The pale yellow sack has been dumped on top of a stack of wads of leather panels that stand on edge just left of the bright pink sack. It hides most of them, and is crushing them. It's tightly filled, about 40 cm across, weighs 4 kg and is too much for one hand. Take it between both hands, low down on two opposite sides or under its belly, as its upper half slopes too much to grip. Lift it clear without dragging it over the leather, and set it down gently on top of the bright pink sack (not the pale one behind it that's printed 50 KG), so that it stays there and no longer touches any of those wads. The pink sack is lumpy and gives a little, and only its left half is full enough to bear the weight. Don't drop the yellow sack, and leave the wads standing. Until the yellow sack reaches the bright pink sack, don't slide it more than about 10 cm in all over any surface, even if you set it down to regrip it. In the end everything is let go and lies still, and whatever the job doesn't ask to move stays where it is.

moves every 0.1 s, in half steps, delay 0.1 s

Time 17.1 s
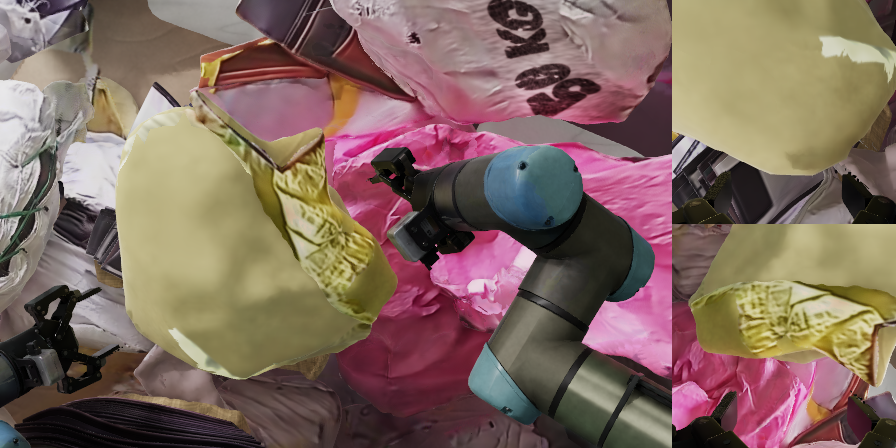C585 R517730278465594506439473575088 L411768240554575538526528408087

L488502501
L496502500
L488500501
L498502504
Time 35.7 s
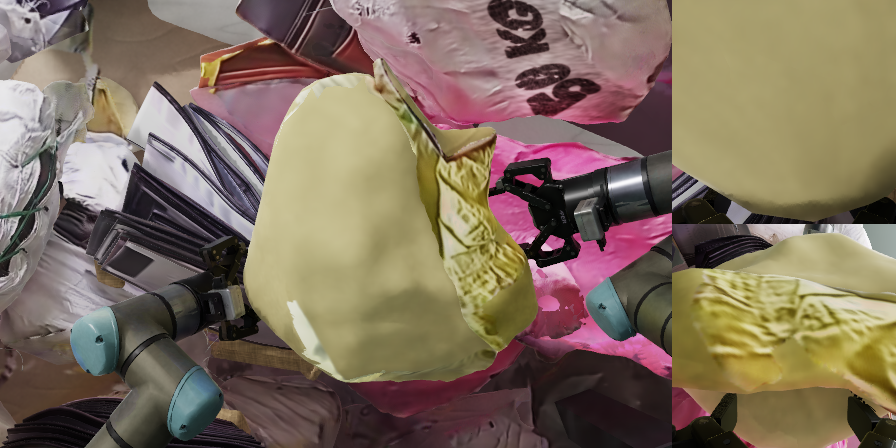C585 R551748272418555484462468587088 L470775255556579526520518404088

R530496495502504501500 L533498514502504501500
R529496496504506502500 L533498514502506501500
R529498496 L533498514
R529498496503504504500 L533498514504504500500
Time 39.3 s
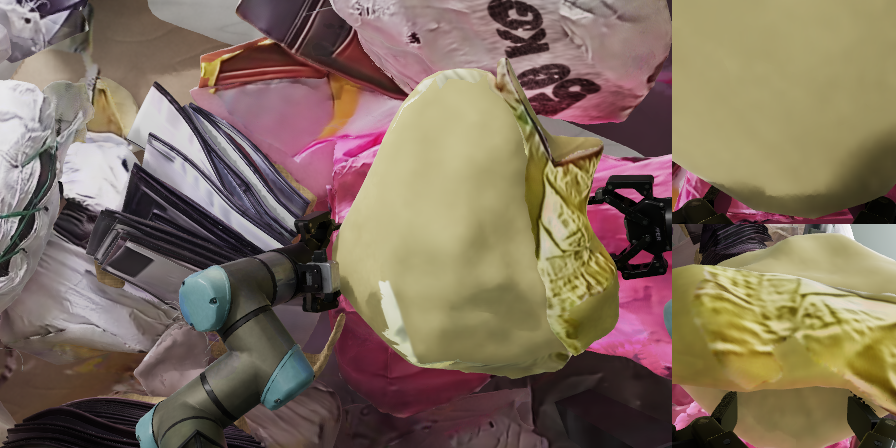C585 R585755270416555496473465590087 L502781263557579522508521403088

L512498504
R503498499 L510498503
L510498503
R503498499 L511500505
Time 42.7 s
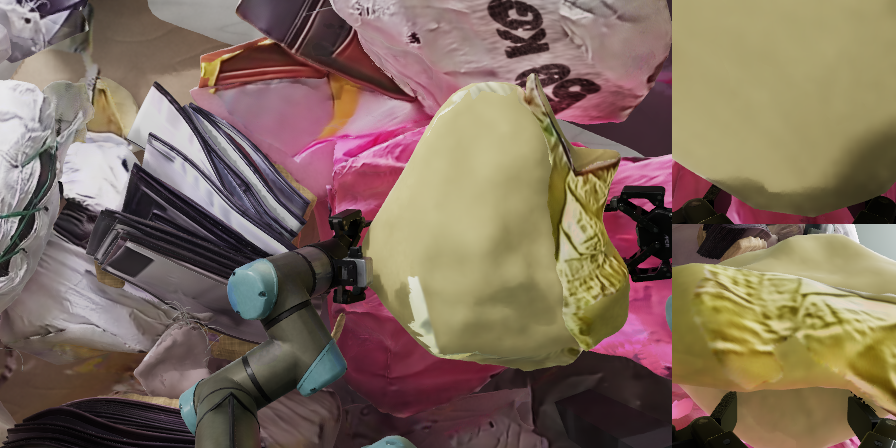C585 R597776269415552500477463590088 L514799266556580521504523403088

R498522499 L508518506502502501500
R499528497 L508524506
R499526497501500503500 L508524506
R498520499 L509520504502500501500
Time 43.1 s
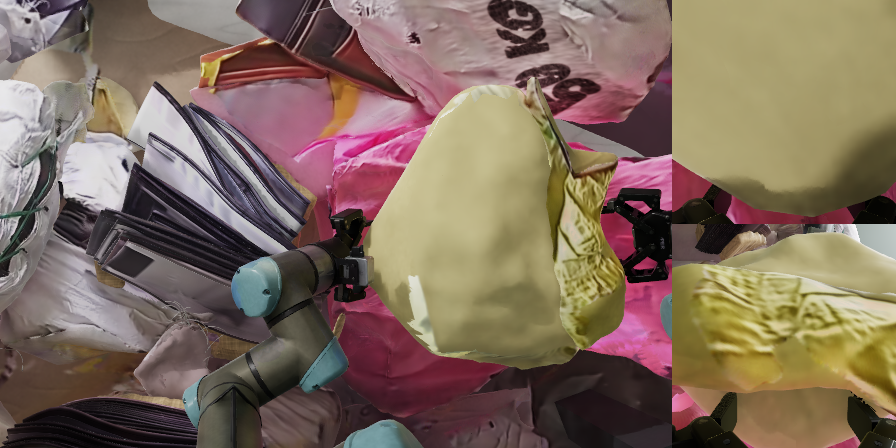C585 R597780269415552500478463590088 L514803266555581521503523403088

R496518498 L507516504
R496514500 L507514504
R496516500 L508516502500500500500
R496514500 L507516504
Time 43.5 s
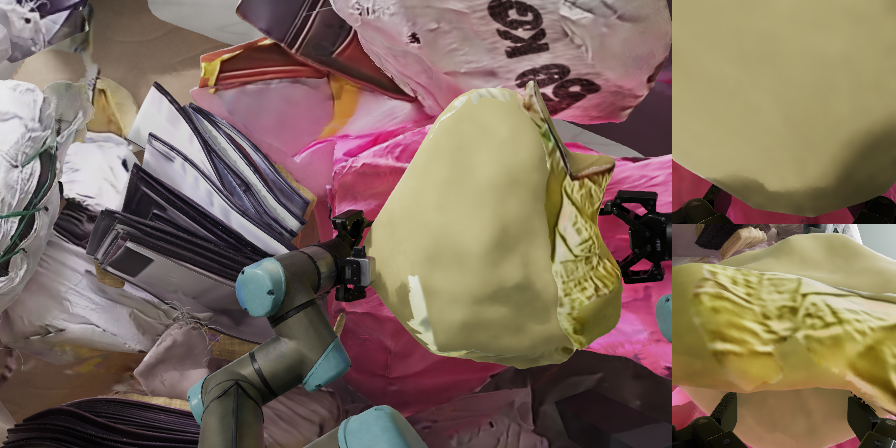C585 R597784269414552501478462590088 L514807266554581521503524403088

R498516499 L505514503
R498512499 L505512503502500501500
R498512499 L504510504
R497510501 L504510504
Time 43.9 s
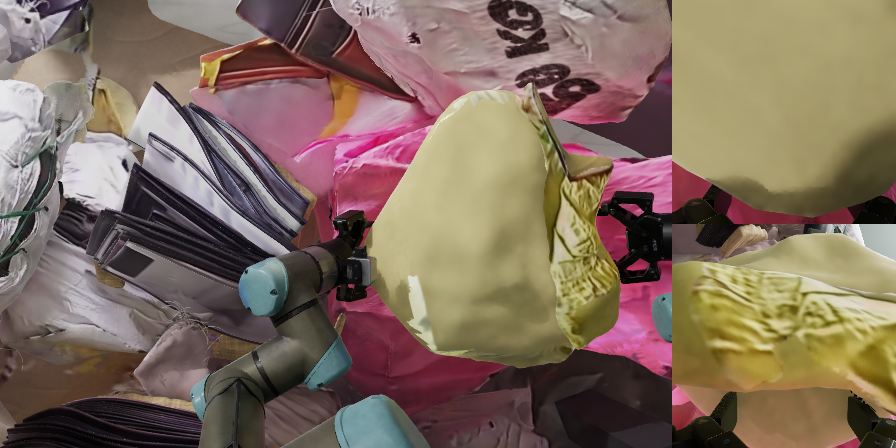C585 R597787269414551501478462590088 L514809266553582522503524403088

R497508501 L505508503
R497506501 L505506503501500503500
R497504501 L505506503500498504500
R497504501 L505506503499498506500
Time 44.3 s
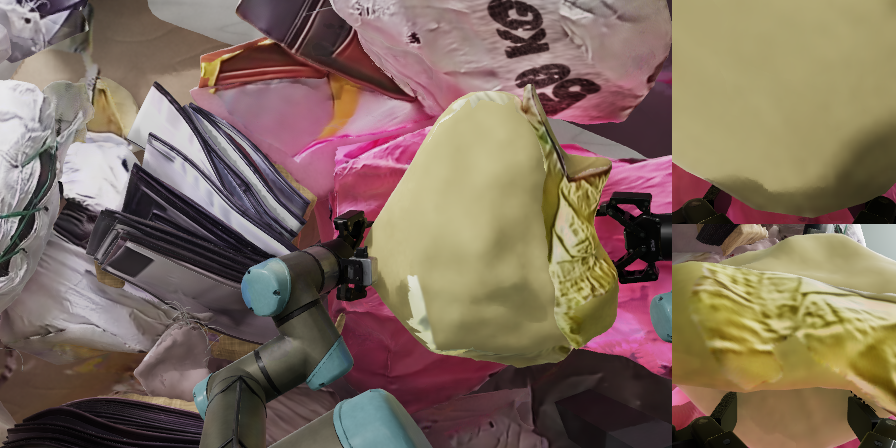C585 R597788269414551501478462590088 L514811267552583522502524403088

R498504499 L506506501
R498504499 L506504501501500503500
R498504499 L505504503501498503500
R497504501 L505504503
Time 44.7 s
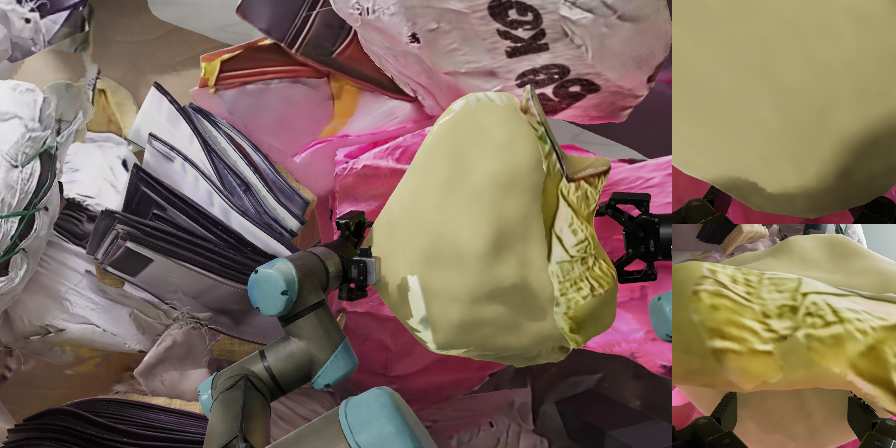C585 R597789269414551501478462590088 L514812266549584522503524403088

R497502501 L505504503
R497502501 L508502502502500501500
R496502498 L507502504501500503500
R496504498 L505504503500500504500
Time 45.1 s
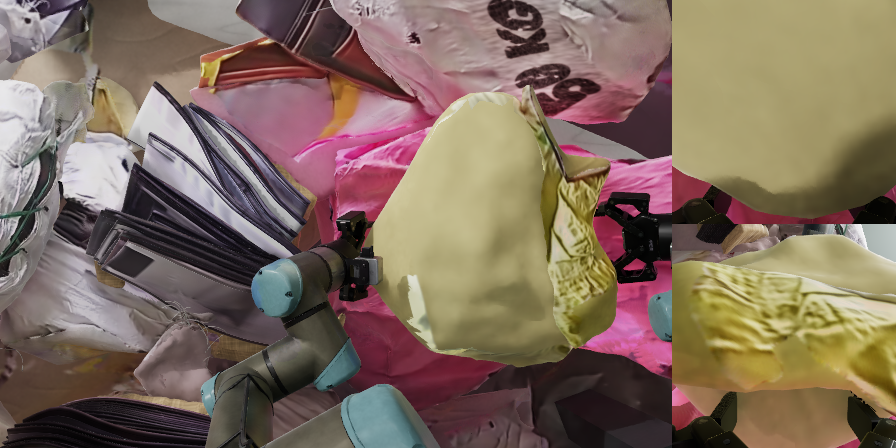C585 R597790269414551501478462590088 L514813267547585522503524403088

R496504498 L506504501501498503500
R498504499 L505504503501498503500
R497504501 L508504502
R498504499 L507504504501500503500
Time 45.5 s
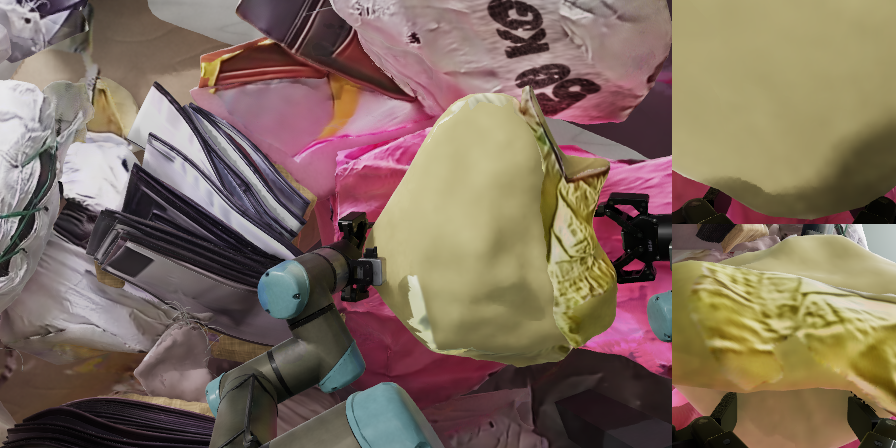C585 R597791269414551501478462590088 L514814266545587523503524403088

R498504499501500498500 L505502503
L504500502
L504500502
L504500502
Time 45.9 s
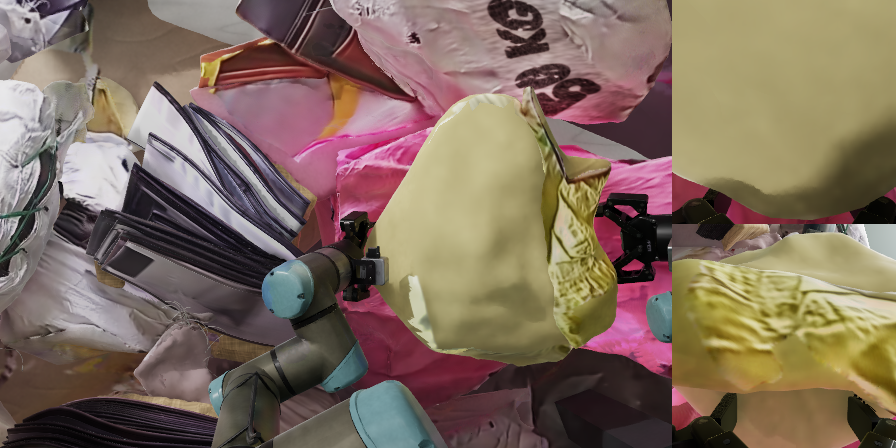C585 R597791269415552501478462590088 L514815266543587523503524403088

L504498502
L503498504
L503498504
L503498504
L503498504
R498506499 L499498502498500504500
R500512500 L496500500496500507500
R504516500500500496500 L492500498495500511500
R511516501499500493500 L490500497495500511500
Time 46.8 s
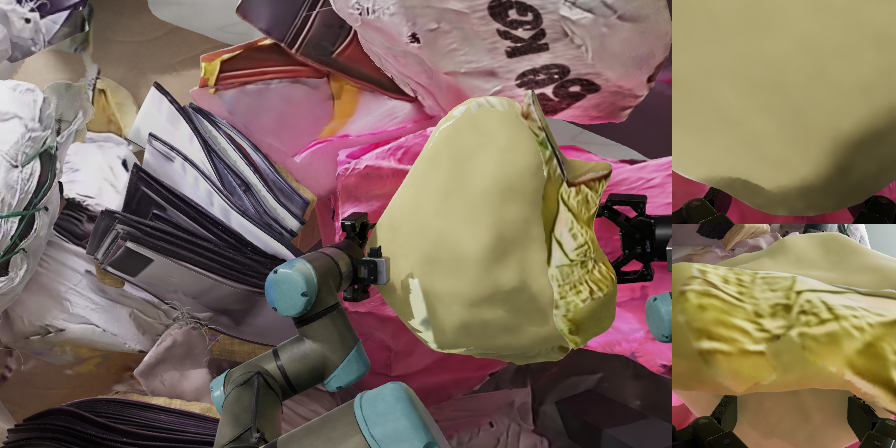C585 R597792269415552501478462590088 L514815266541589521502522403087

R522512500498500486500 L487500496494500513500
R530506499499500484500 L487498496494500513500
R525502499499500484500 L490498497496500509500
R523498498500500487500 L492494498496500507500
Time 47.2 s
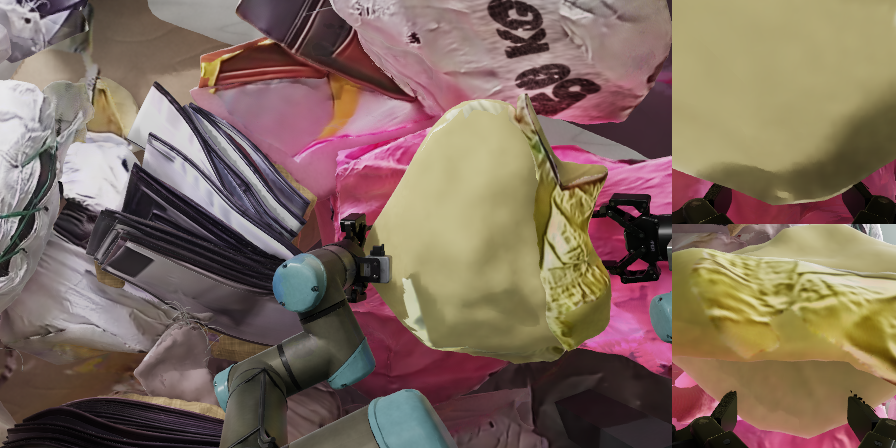C585 R601794269419559501475464590088 L511816265534592517500518402087

R525492499498500486500 L492492498497500505500
R531488500500500482500 L490488497496500507500
R500500500500500500500 L500500500500500500500
R500500500500500500500 L500500500
